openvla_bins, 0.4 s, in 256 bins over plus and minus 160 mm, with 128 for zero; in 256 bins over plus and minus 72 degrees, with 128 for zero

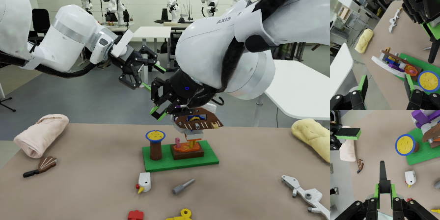R -20 5 636, -54 53 66, 79 59 17, 22. L -26 -95 732, 83 56 6, -53 81 -23, 70. Camera 541, 0 -89 -45

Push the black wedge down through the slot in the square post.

188 86 139 85 143 157 0 128 128 128 128 128 128 206
